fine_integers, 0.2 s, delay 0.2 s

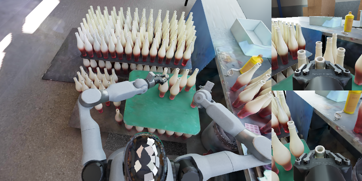R 566 -503 552, 66 -45 -60, -56 -83 0, 28. L 672 -239 558, 55 -76 -34, -81 -58 0, 27. Camera -83 37 1473, 56 -2 -83, -1 -100 2
56613,-50287,55235,24854,-7572,12336,2780,67177,-23928,55781,19722,-10105,13833,2728

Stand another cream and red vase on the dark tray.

56552,-50251,58017,24872,-7565,12295,0,67097,-23872,58497,19749,-10110,13806,0
